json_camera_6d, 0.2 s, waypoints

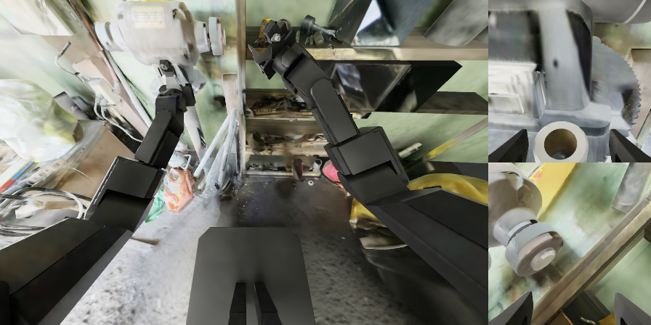R 39 -343 377, -62 -75 20, 66 -65 -39, 53. L -240 -287 538, -10 -69 72, 99 -9 5, 54. Base. Camera 1167, 0 -51 -86
{"right": {"position": [0.039, -0.343, 0.377], "rotation": [-0.424, 0.109, -0.899, 0.657, -0.647, -0.388], "gripper": 0.053}, "left": {"position": [-0.240, -0.287, 0.538], "rotation": [-0.033, -0.720, -0.693, 0.995, -0.092, 0.048], "gripper": 0.054}, "base": [0.000, 0.000, 0.000]}

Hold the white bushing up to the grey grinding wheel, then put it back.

{"right": {"position": [0.039, -0.343, 0.377], "rotation": [-0.424, 0.109, -0.899, 0.656, -0.647, -0.388], "gripper": 0.054}, "left": {"position": [-0.239, -0.286, 0.536], "rotation": [-0.039, -0.723, -0.690, 0.994, -0.097, 0.046], "gripper": 0.055}, "base": [0.000, 0.000, 0.000]}
